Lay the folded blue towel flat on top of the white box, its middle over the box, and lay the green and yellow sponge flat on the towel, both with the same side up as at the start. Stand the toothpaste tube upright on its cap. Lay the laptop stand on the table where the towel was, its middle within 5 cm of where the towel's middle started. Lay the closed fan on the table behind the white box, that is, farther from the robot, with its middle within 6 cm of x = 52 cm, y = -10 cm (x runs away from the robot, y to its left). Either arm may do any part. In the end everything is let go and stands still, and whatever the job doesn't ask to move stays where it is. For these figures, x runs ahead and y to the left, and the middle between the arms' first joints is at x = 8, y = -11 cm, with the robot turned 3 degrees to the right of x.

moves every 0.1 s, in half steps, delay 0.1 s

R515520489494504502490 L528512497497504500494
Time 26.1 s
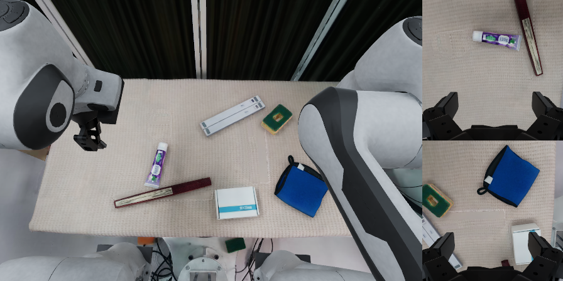C568 R560636306502600501494502400085e550555187 L433637316498600502492502400085e426554196

R529540479487508507490 L554522496493506497494
R557580459477518512471 L602542491488512497484
R581612444467524516480 L641562487479516495489
R595634434461526518462 L667578485474516494480
R603644431457526519476 L677586488472518496489
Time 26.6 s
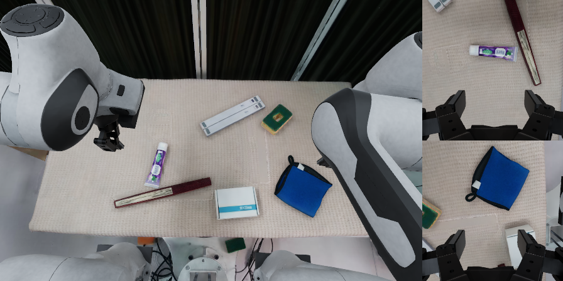C568 R567645301495600493485492401059e550553192 L446640314500600498486498401068e425553200

R605644434457524519462 L679586494471518494479
R605644437457524516475 L678584497471518494488
R604646439457524516463 L678580500471516494480
R603646441457524516477 L678580500471516494489
R600644447457522516482 L679580499471516494480
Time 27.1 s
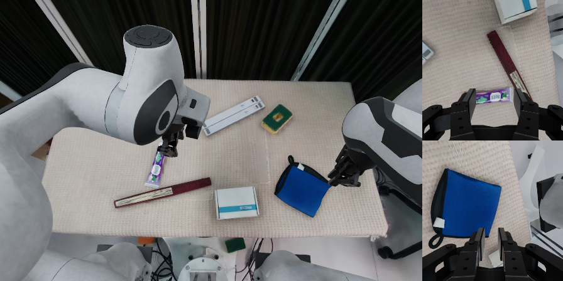C568 R584670287479593471469465411011e555547214 L477654310501599484472485405040e429547220

R596646453458522518495 L681580498471516494489
R575628468465516516500 L682582496470516492480
R554612483472514513500 L684582495470516492488
R530590498484508509500 L683584494470516492479
R515574507492504506499 L683586494471516494489
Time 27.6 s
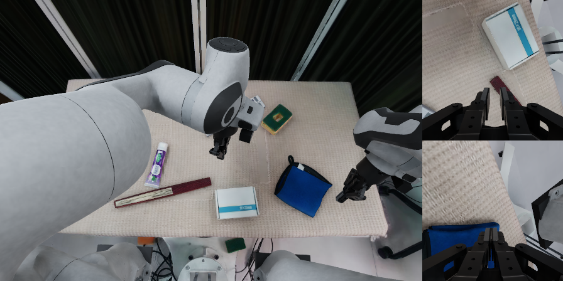C568 R599695278466582453462443427002e567551246 L511668308501595468458471414012e442550249

R506546508 L682594492471514494488
R501524509 L677600493471516494500
R497510510 L670606493470516497500
R495504511505500504499 L661612494470518497500
R495504511505500504499 L629604498476516500500
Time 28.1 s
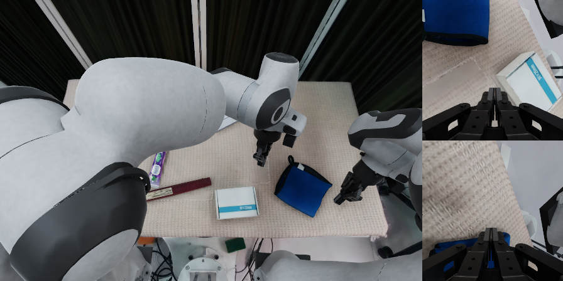C568 R600700278466580452462441429002e570555255 L542684305502589454447461424001e457564272

R494504509 L601596503481512501500
R495504506 L562582507488508504499
R498504504 L534566510492506503499
L515540507496504505499
L505520506
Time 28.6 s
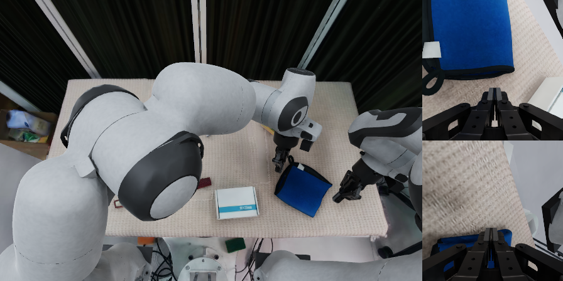C568 R599700279464581453463442427002e570555255 L555698305501585447443456430001e468579284

L501508504
L500504503
L498504501
L497506500
L499508498
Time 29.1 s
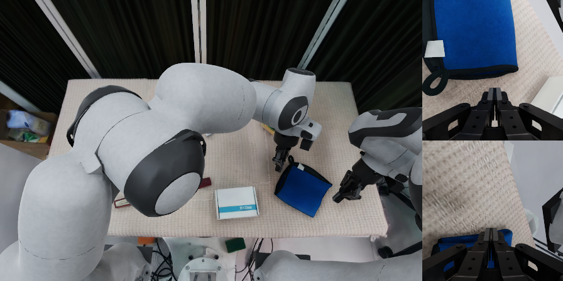C568 R599700279464581453463442427002e570555255 L555699305499585447443456431001e469581285

L502508499
L503508500
L503506500
hold
hold
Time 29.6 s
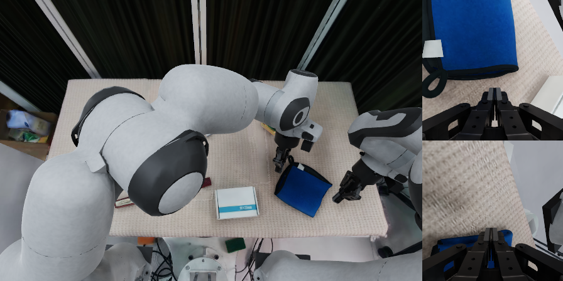C568 R599701279464581453463442428002e571555256 L555700305498584446443455431001e470582285

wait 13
R497518500 L499516498
R496536501 L500536497
R496548501 L500546497
R496552498 L505554496
R498548497 L507556500
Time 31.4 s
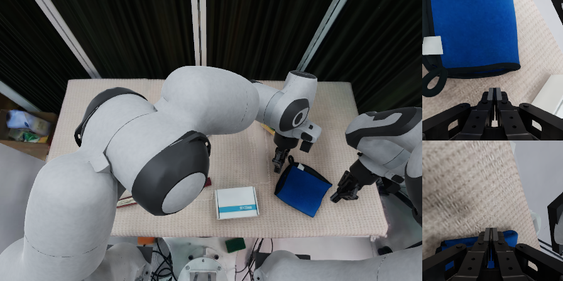C568 R599705279464581454463442427002e572557259 L554703305496584446444454431001e471584285

R502544499 L508556501
R504528502 L510542503
R505516504 L511530505
R505506504 L512520506
R502500503 L513514508
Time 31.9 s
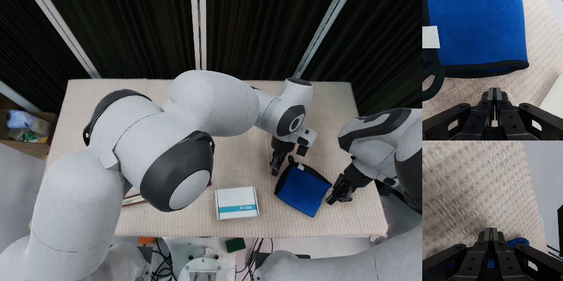C568 R599711279464581453463441428002e573560264 L554708304496584446444453431001e472586287

L513514508
L512514506
R494500505 L516512498
R489500508 L521508492
R481498511 L525502487
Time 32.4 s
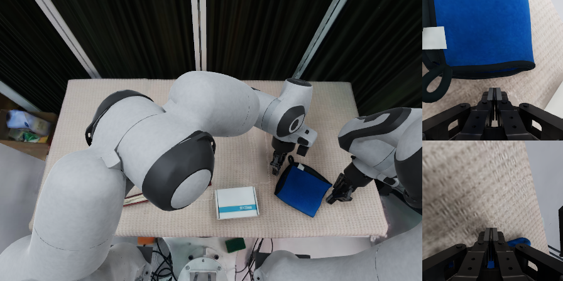C568 R598711279464581453463442428002e573560264 L556710305497585447444455431001e473587287

R477498512 L530498483
R475498513 L532496482
R472496513 L533494481
R469496515 L536494479
R461496518 L540496476
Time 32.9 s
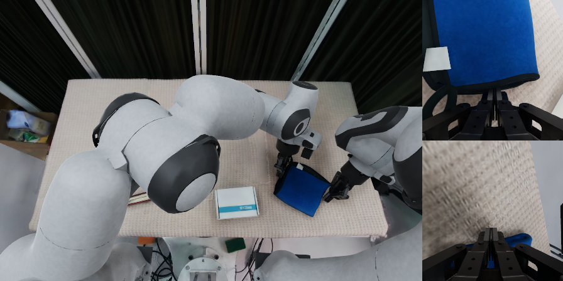C568 R596711281464581453464442427002e573560264 L559710303497585448442456432001e474589286

R463496517 L535498477496494501499
R463496517 L534498475494494499499
R463496517 L534498475496494498499
R463496517 L534498475496494498499
R463490517 L534492475496494498499
R463486517 L534488475496494498499
R463472517 L534474475496494498499
R463456517 L534460475496494498499
R463438517 L534440475496494498499
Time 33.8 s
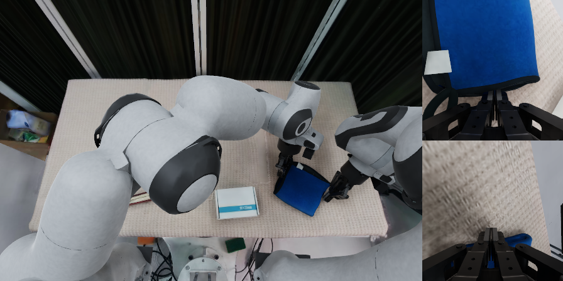C568 R596711281464581454464442427002e572559263 L559710304497585448442456431001e475588286

R461422514 L532424472494496499499
R461418508 L531420468494496499499
R462424505 L531424465495496496499
R462442503 L532442462495494496499
R460458499 L531458458493494497499
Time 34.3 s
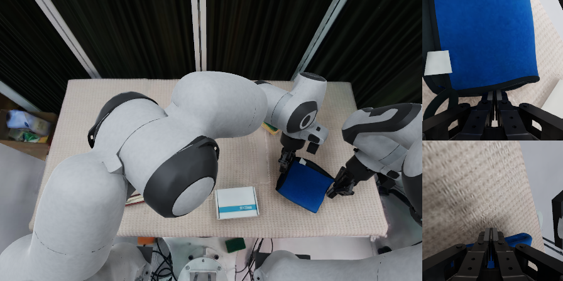C568 R597703283463582455463443426002e571556259 L560702306496586449442456431001e474586285

R458472496494500499499 L529470455493494497499
R458478493493500497499 L529476455492494496499
R458478493493500497499 L529478455492494496499
R459478495493500497499 L529478455492494496499
R459478495493500497499 L529478455492494496499
R459478495494500499499 L529478455492494496499
R445456495494494499499 L513454449492488496499
R431434493494488499499 L495432442492482496499
R405408492495478496499 L462404431492474496499
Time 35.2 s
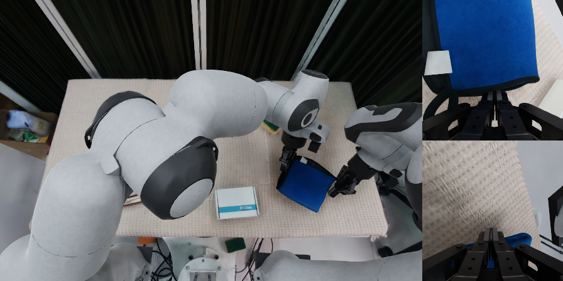C568 R596700283463581454465442426002e569554254 L559700306496586449443456430001e471582283

R385390492496472495499 L435382421493466493499
R361394489499468496499 L410384412494460495499
R347404482499468496499 L394394404495458494499
R336430475499468496499 L383420397498458494499
R333452470499468496499 L383442392500458493499
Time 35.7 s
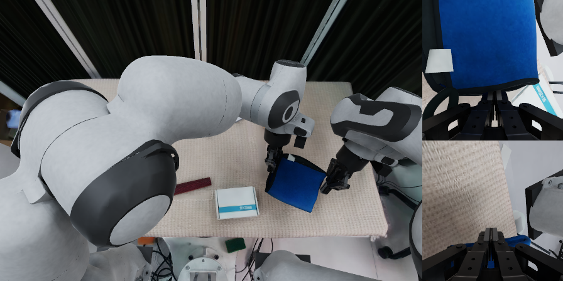C568 R582686284471581448478442422002e562549243 L542686301503585447455454423001e459567275

R331472467498468494499 L384464394499460491499
R331482467499470496499 L385476398500462490499
R330498470498472497499 L388492406501462492499
R330508473500476500499 L388502413503462490499
R342526476502478499499 L403520424504464492499
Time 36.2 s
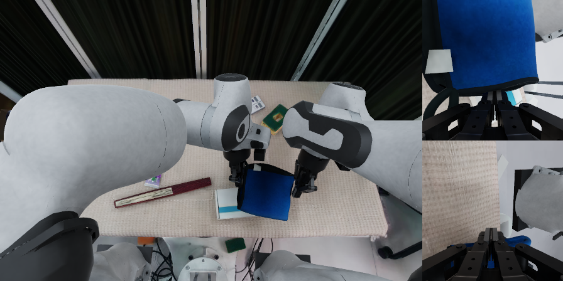C568 R555683280487580442497441419002e554547234 L513682287514584448474453416001e445551254

R354540479503480500499 L416532432504466492499
R389546484502488499499 L453536448504474492499
R418550485 L484534465503480490499
R444544491 L510524480501486492499
R458538493498506501499 L525516490501490492499
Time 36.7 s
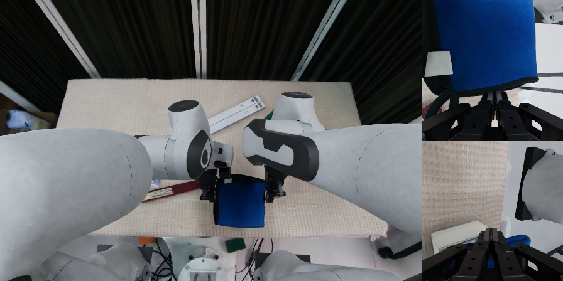C568 R540690278494581442506442418002e551547237 L497691280520585452484455412001e440548245

R466530495498506501499 L531514492499492491499
R466526495 L533516491499492491499
R468522493 L533518488499492491499
R469520495 L533518488497492492499
R469516495 L533516488497492492499
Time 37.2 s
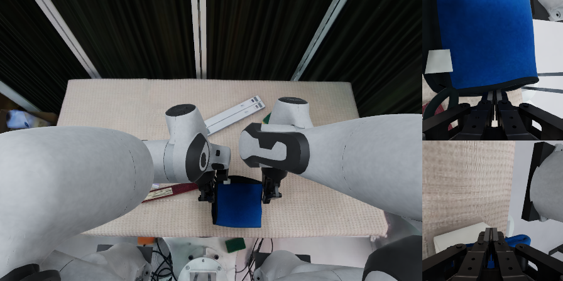C568 R540695278493581442505442419002e550548243 L497693280521586453484455412001e441549247

R469514495 L533514488497492492499
R469510495 L533510488497494492499
R469508495 L533508488497494492499
R470506497 L533504488497494492499
R470504497 L535502490498494494499
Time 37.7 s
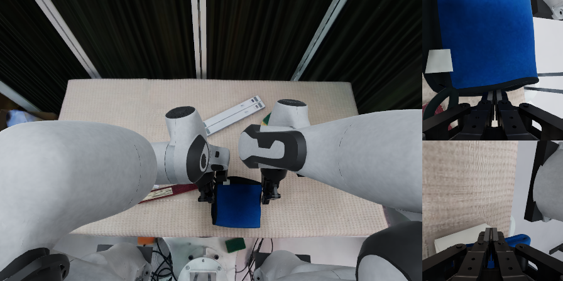C568 R540697278493581442505442419002e550549245 L497695280521585453484455412001e441549249

R470502497 L535500490500494493499
R470502497 L535500490500494493499
R470502497 L536500489498494494499
R470502497 L535500487497494492499
R470502497 L535500487497494492499
R470502497 L535500487497494492499
R478502496 L525500487497494492499
R485502496 L517500485498494494499
R495502496 L504500485498492494499
R504500495 L494502485498492494499
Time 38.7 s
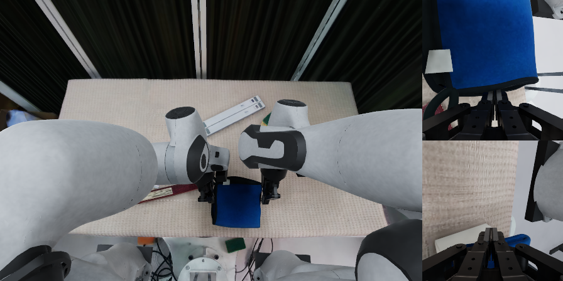C568 R540697278493581442504442419002e550549245 L497696280521586453484455412001e442549249

R518498494 L481500484498492494499
R528496495 L467498485498494494499
R531472495 L461470486499494496499
R531448495 L458442486498492497499
R533420515503494500499 L453406492502492499499
